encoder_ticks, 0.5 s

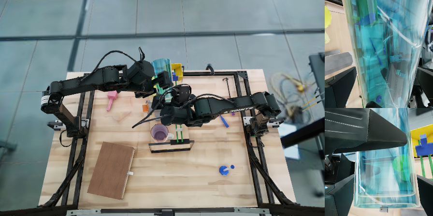R joints 10 108 106 -51 56 77, 74 2 317, 78 46 -43, 26 -85 -46, 68. L joints 8 97 102 -49 -9 -79, 97 7 332, 28 -69 -66, -8 -71 70, 80. Camera -304 5 1036, 40 1 -92, -1 -100 -2
2160,3281,3250,1467,2690,2928,68,2138,3154,3211,1496,1943,1147,80

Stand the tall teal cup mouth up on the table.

2160,3281,3250,1466,2691,2928,28,2140,3158,3205,1506,1943,1148,31
